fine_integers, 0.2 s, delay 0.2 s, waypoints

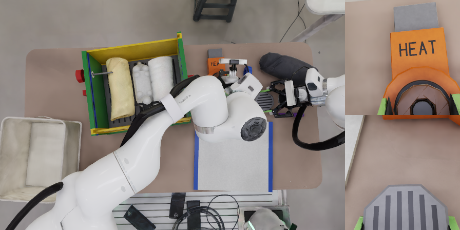R 543 -359 22, -5 69 -72, 100 8 0, 75. L 631 -180 65, 57 5 -82, 7 -100 -1, 59. Camera 451 -5 845, 6 1 -100, -2 -100 -1
54345,-35948,2223,-16919,-18262,-6861,7490,63078,-17999,6489,-29705,-1077,-9295,5887

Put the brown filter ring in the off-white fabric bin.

54345,-35948,2223,-16966,-18269,-6894,3518,63078,-17999,6489,-29702,-1090,-9292,824
